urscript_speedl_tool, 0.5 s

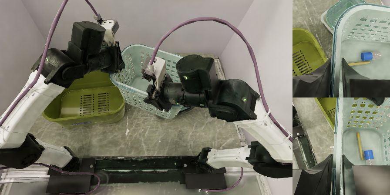R 20 447 271, -80 47 38, 37 -12 92, 12. L -77 459 417, 43 51 74, 90 -22 -37, 13. Camera 853, 3 86 51, 100 -4 0

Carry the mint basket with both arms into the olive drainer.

speedl(in_tool([0.043, -0.014, 0.095, 0.19, 0.10, -0.09]), a=5) # right
rq_move(255) # right
speedl(in_tool([-0.003, -0.121, -0.053, 0.21, 0.02, -0.05]), a=5) # left
rq_move(255) # left
